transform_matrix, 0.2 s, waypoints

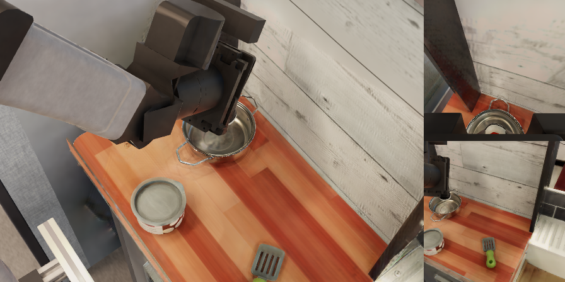R 360 124 66, 73 27 -62, 35 -94 0, 22. Camera 84 -236 674, 32 45 -83, 81 -59 0
matrix: 0.584 0.347 0.734 0.360 0.217 -0.938 0.270 0.124 0.782 0.002 -0.623 0.066; gripper: 0.022

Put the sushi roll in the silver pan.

matrix: 0.564 0.347 0.749 0.366 0.207 -0.938 0.278 0.127 0.799 -0.002 -0.601 0.053; gripper: 0.000
